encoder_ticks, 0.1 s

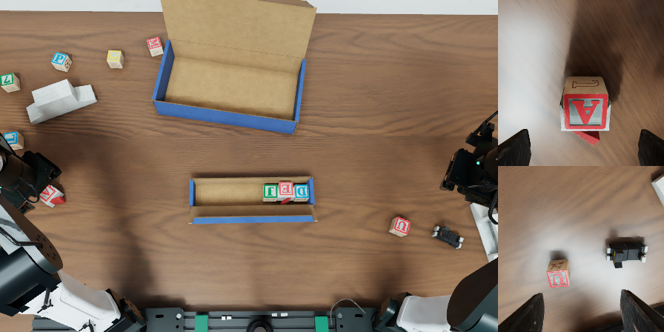R joints -26 92 73 -72 -1 -1, 247 -372 154, 0 0 -100, -44 -90 0, 50. L joints 36 106 71 -54 1 -17, 265 450 59, 1 0 -100, 81 -58 0, 70. Camera 40 41 903, 32 -2 -95, 0 -100 2
1749,3090,2882,1228,2035,2032,50,2456,3259,2857,1439,2054,1856,70

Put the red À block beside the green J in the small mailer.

1749,3090,2882,1228,2035,2032,50,2455,3287,2837,1476,2051,1858,69
